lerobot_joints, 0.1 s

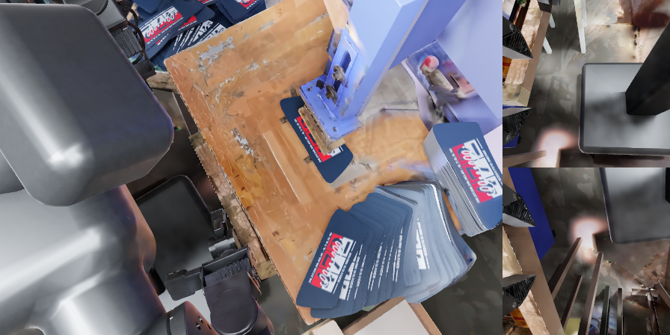R joints -16 -57 85 -117 80 2 31, 146 -63 -76, 20 49 -85, 8 86 51, 58. L joints -6 81 -57 -137 -63 -23 -42, 127 173 23, 0 -34 -94, 0 94 -34, 59. Camera 135 -197 957, 13 21 -97, 85 -52 0
{"right_j1.pos": -16.4, "right_j2.pos": -57.1, "right_j3.pos": 85.4, "right_j4.pos": -117.1, "right_j5.pos": 80.4, "right_j6.pos": 1.9, "right_j7.pos": 31.2, "right_grip.pos": 57, "left_j1.pos": -6.1, "left_j2.pos": 80.8, "left_j3.pos": -56.6, "left_j4.pos": -136.6, "left_j5.pos": -63.2, "left_j6.pos": -23.2, "left_j7.pos": -41.9, "left_grip.pos": 57}

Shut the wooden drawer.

{"right_j1.pos": -15.3, "right_j2.pos": -57.8, "right_j3.pos": 85.7, "right_j4.pos": -118.6, "right_j5.pos": 82.0, "right_j6.pos": 3.7, "right_j7.pos": 31.7, "right_grip.pos": 57, "left_j1.pos": -6.1, "left_j2.pos": 80.8, "left_j3.pos": -56.6, "left_j4.pos": -136.6, "left_j5.pos": -63.2, "left_j6.pos": -23.2, "left_j7.pos": -41.9, "left_grip.pos": 56}
